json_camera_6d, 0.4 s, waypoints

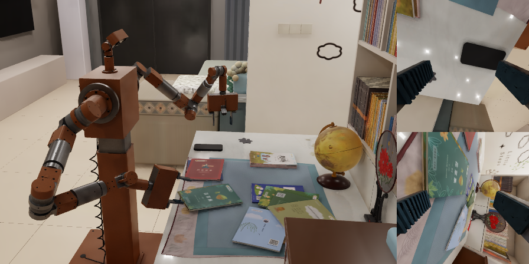R -57 231 1636, 76 20 62, 33 -94 -11, 88. L 129 -52 2253, 1 94 34, -99 6 -14, 88. Base. Head 0 52. Camera 877, 0 -94 -34
{"right": {"position": [-0.057, 0.231, 1.636], "rotation": [-0.558, -0.291, 0.777, 0.334, -0.936, -0.111], "gripper": 0.088}, "left": {"position": [0.129, -0.052, 2.253], "rotation": [0.147, 0.337, -0.930, -0.989, 0.055, -0.137], "gripper": 0.088}, "base": [0.000, 0.000, 0.000], "head": [0.000, 0.909]}

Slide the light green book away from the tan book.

{"right": {"position": [-0.063, 0.218, 1.627], "rotation": [-0.558, -0.290, 0.778, 0.333, -0.936, -0.109], "gripper": 0.088}, "left": {"position": [0.129, -0.052, 2.253], "rotation": [0.149, 0.336, -0.930, -0.989, 0.056, -0.138], "gripper": 0.088}, "base": [0.000, 0.000, 0.000], "head": [0.000, 0.908]}
